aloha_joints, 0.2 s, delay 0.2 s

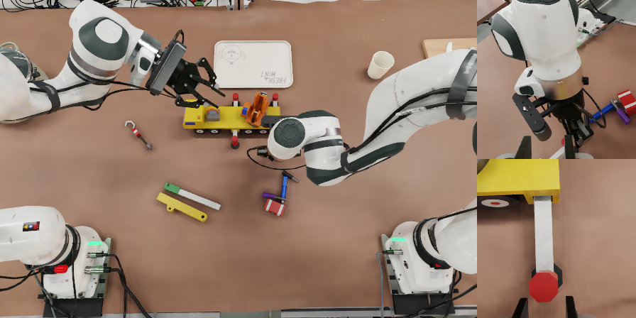R joints 26 20 28 -137 -49 153 99, 293 -110 40, 23 -2 -97, -5 -100 1, 34. L joints 6 -8 -39 -132 -72 115 145, 340 70 330, -30 -79 -54, -75 54 -38, 30. Camera -86 10 1033, 35 1 -94, -1 -100 -1
[0.108, -0.138, -0.686, -2.304, -1.256, 2.008, 2.530, 0.34, 0.459, 0.343, 0.489, -2.385, -0.857, 2.663, 1.736, 0.38]

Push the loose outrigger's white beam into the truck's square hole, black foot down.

[0.108, -0.138, -0.686, -2.305, -1.256, 2.008, 2.530, 0.34, 0.439, 0.335, 0.506, -2.403, -0.840, 2.688, 1.697, 0.38]
